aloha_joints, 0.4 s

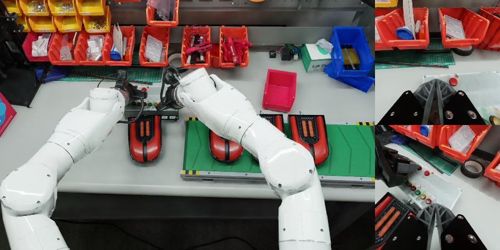R joints 10 -85 -19 -45 109 44 -1, 685 70 88, 52 38 -77, 59 -81 0, 0. L joints -8 -58 23 -59 -115 24 16, 757 203 74, 76 -12 -63, -16 -99 0, 0. Camera -9 -12 965, 56 2 -83, -2 -100 -4
[-0.140, -1.005, 0.399, -1.026, -2.008, 0.425, 0.281, 0.00, 0.174, -1.476, -0.333, -0.789, 1.903, 0.761, -0.021, 0.00]

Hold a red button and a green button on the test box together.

[-0.121, -1.015, 0.405, -1.006, -2.003, 0.418, 0.266, 0.00, 0.148, -1.478, -0.341, -0.791, 1.896, 0.736, -0.024, 0.00]
